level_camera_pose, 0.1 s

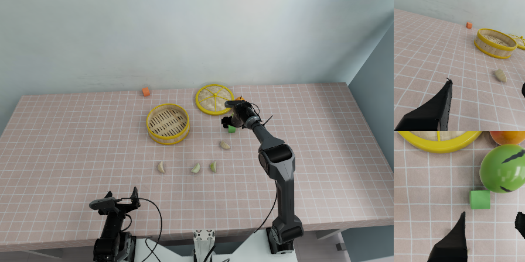R 168 947 665, 0 95 31, 100 0 -1, 72. L -304 896 316, -3 36 93, 98 -19 11, 100. Camera 1023, -1 83 56, 100 2 0
R542737416500595531600500499072 L424724329497536593598481511100

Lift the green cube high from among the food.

R542738417501595531600499499071
